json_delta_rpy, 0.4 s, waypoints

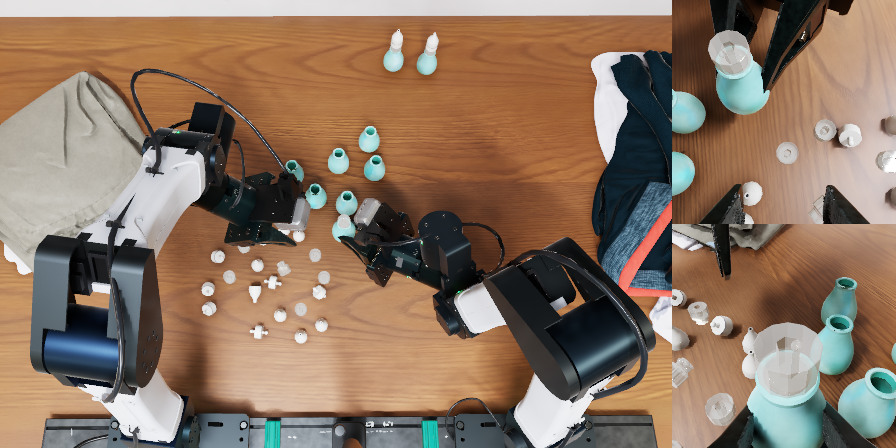R 305 6 68, 47 80 -36, 86 -51 -1, 27. L 294 91 109, -13 -67 -73, -98 18 1, 38. Camera 24 30 908, 33 -1 -94, 0 -100 1

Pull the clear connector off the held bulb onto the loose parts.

{"right": {"position": {"x": -0.1, "y": 0.1, "z": 0.0}, "grip": 0.17}, "left": {"position": {"x": 19.0, "y": -51.7, "z": 10.8}, "rotation": {"roll": -12.4, "pitch": 1.2, "yaw": 0.0}}}
